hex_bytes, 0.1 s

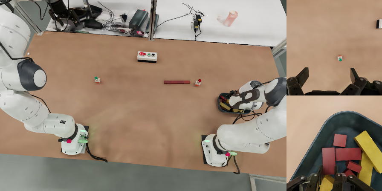R 759 1152 442, 16 99 7, 42 0 -91, 27. L -445 695 761, 8 100 -1, 99 -8 -11, 88. Camera 1178, 1 92 39, 100 -2 0

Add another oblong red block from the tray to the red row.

8038486F6800800800FE8800800800800800800000
